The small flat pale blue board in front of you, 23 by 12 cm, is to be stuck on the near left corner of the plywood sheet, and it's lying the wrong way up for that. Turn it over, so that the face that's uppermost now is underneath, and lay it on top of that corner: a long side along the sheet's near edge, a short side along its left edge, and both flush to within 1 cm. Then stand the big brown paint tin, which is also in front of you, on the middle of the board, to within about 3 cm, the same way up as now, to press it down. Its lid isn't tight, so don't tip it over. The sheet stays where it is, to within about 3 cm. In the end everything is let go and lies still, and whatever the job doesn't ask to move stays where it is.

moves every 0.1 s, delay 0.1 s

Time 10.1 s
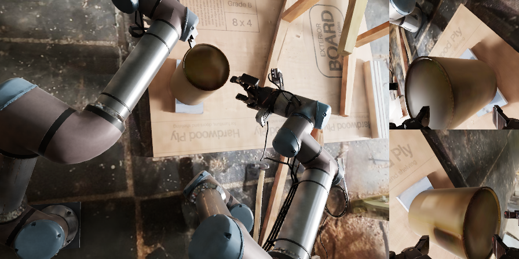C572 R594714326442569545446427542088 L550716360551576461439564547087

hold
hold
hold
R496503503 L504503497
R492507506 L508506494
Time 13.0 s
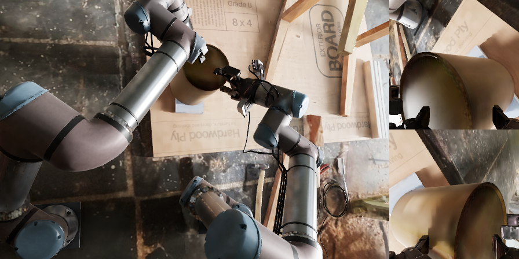C572 R582723335442568544446427542088 L561725351551577461439564547087

R498501501 L503499497
R498501501 L503499497
R498500501 L503498497
R498500501 L504498497
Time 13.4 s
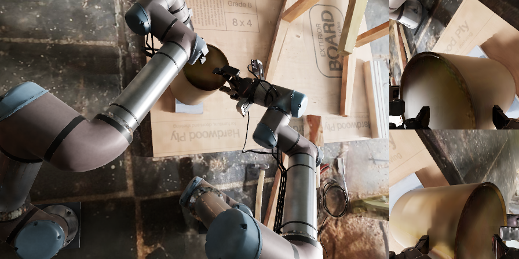C572 R582723336442568544446427542088 L562725351551577461439564547088

R498500501 L504498497
R497500501 L505498496
R497500501 L505498496499501499500
R497499501501499500500 L506498495
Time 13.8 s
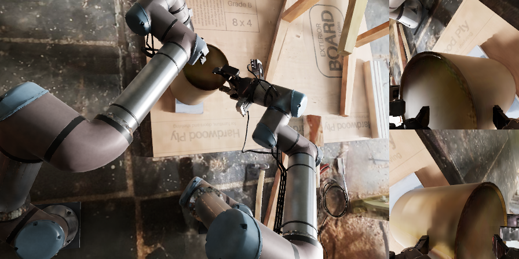C572 R581723336442569545446427543088 L562725351551577461439564546088

R497499501 L506498495
R497499501 L506498495
R497499501 L506498496
R497499501 L506498496
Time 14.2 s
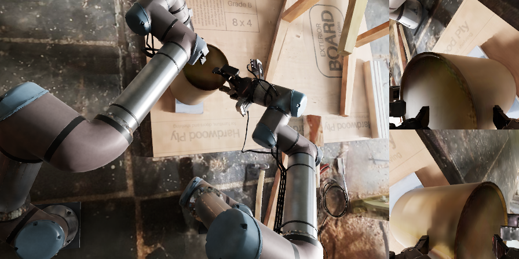C572 R581723336443569544446427543088 L562725351551577461439564547088

R497499501 L506498496
R497499501 L506498496
R496498502 L505499497
R496498502 L505499497
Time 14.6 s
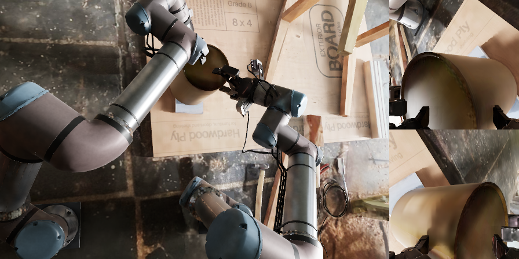C572 R582723336442569544446427542088 L562725350551576461439565546088

R496498502 L505499497
R496498501 L506499496
R496498501 L506499496
R496498501 L506499496
R496498501 L506499496
R497498501 L505498497
R497497500 L505497497
R497496501 L505496497
R497495501 L505495497
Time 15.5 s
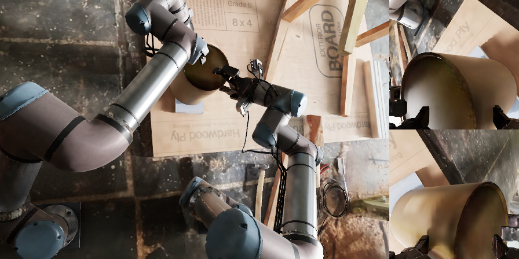C572 R582723336443569544446427542088 L562725350551576460439564546088

R498493502 L506492497
R498490502 L506490497
R498487502 L505487497
R498484501 L505484497
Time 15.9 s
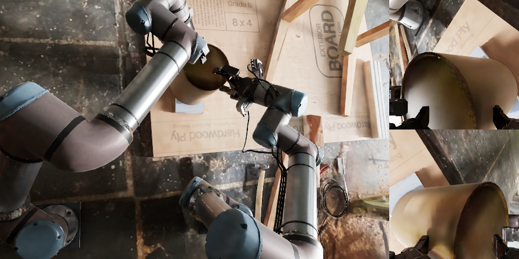C572 R582723336442569544446427543088 L562724350551576460439564546088

R498480501 L505481497
R498477501 L505477497
R498481501 L505480497
R498485502 L505484497
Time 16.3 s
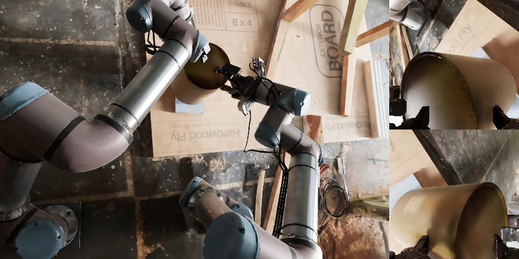C572 R581719336442569544446427543088 L562721351551576460439564546088

R498490502 L505488497
R498493502 L505491497
R498495501 L505493497
R497495501 L505494497
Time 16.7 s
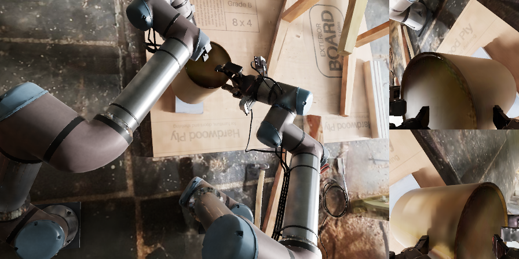C572 R582717336442569544446427543088 L562719351551576460439564546088

R497496501 L505494497
R497496501 L505494497
R497496501 L505494497
R498496501 L505495497
R498496501 L505495497
R498496501 L505495497
R498496501 L505495497
R498496501 L505495497
R498496501 L505495497
R492496501 L499495497
R486496502 L493495497
R480497502 L487495497
R475497502 L483496497
R473497502 L481496497
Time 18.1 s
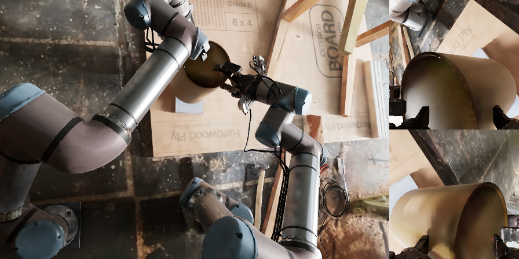C572 R580717336442569544446427542088 L560718351551576460439565546088

R473497501 L480496498
R472497501 L479496498
R475497501 L483496498
R475497502 L482496498
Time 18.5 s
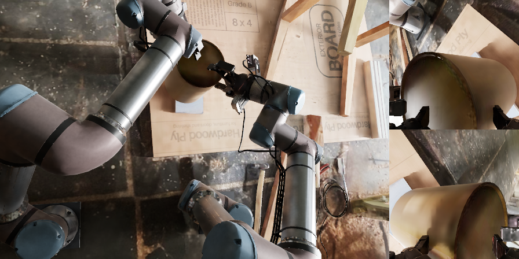C572 R574717336442569544446427542088 L554718351551576460439565546088

R475497502 L482496498
R474498502 L481496498
R473498502 L480496498
R473498502 L480496498
